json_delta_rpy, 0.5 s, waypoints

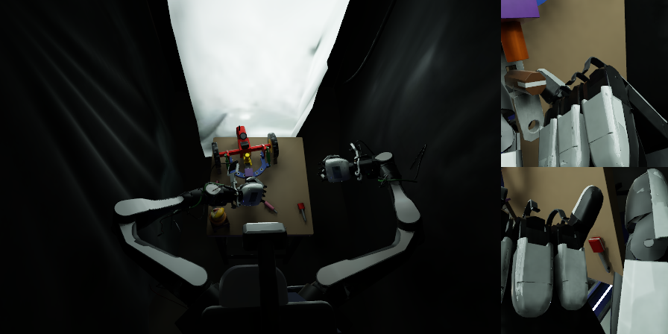R 483 -304 100, -1 -1 -100, 4 -100 1, 25, tips 49 95 61, 51 45 66, 27 74 -2, 39 71 -18, 48 69 -36. L 418 34 64, 33 -2 -94, -5 -100 0, 14, tips 33 -98 63, 36 -46 71, 25 -74 9, 40 -72 -4, 57 -69 -15. Camera -100 38 1163, 49 -1 -87, 1 -100 1

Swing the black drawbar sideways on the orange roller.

{"right": {"position": {"x": 0.9, "y": -0.1, "z": 1.2}, "rotation": {"roll": 0.0, "pitch": 0.0, "yaw": -0.1}, "grip": 0.31, "thumb": {"thumb_x": 0.0, "thumb_y": -0.9, "thumb_z": -0.2}, "index": {"index_x": 0.0, "index_y": 0.7, "index_z": -0.3}, "ring": {"ring_x": 0.1, "ring_y": 0.0, "ring_z": 0.1}, "little": {"little_x": -0.1, "little_y": 0.0, "little_z": -0.1}}, "left": {"position": {"x": 14.7, "y": 55.1, "z": 0.0}, "rotation": {"roll": 0.2, "pitch": -0.1, "yaw": -19.9}, "grip": 0.00, "thumb": {"thumb_x": 0.0, "thumb_y": -0.2, "thumb_z": 0.0}, "index": {"index_x": 0.0, "index_y": 0.1, "index_z": 0.0}}}
